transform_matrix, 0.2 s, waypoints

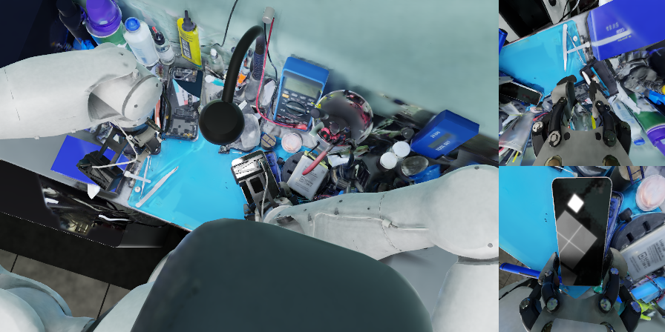R 281 13 27, 32 28 -91, 64 -77 -1, 83. L 303 281 134, -19 8 -98, 35 94 1, 22. Camera 174 16 1004, 17 5 -98, 29 -96 0
right matrix: 0.699 0.639 0.321 0.281 0.576 -0.769 0.277 0.013 0.424 -0.009 -0.906 0.027; gripper: 0.083
left matrix: -0.917 0.348 -0.194 0.303 0.339 0.938 0.079 0.281 0.209 0.007 -0.978 0.134; gripper: 0.022

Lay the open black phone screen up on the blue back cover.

right matrix: 0.699 0.641 0.317 0.279 0.578 -0.767 0.277 0.014 0.421 -0.010 -0.907 0.020; gripper: 0.055
left matrix: -0.917 0.348 -0.193 0.303 0.339 0.937 0.079 0.281 0.209 0.007 -0.978 0.134
